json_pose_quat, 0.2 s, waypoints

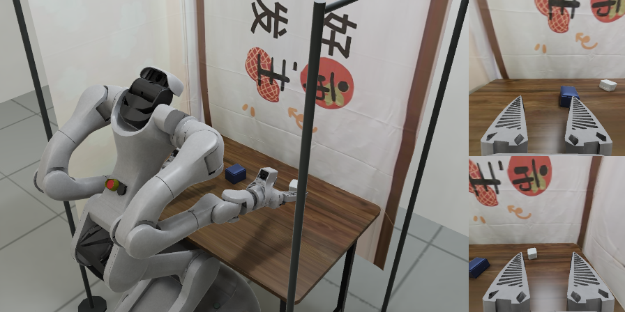R 341 -268 173, 93 -1 -36, -2 -100 0, 119. L 359 142 74, 95 -4 -32, -4 -100 1, 119. Camera -836 -997 1244, 63 53 -56, 64 -77 0
{"right": {"position": [0.341, -0.268, 0.173], "rotation": [0.004, 0.823, -0.007, 0.567], "gripper": 0.119}, "left": {"position": [0.359, 0.142, 0.074], "rotation": [0.016, 0.813, -0.015, 0.582], "gripper": 0.119}}

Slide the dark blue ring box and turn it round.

{"left": {"position": [0.357, 0.069, 0.056], "rotation": [0.036, 0.799, -0.044, 0.599]}}
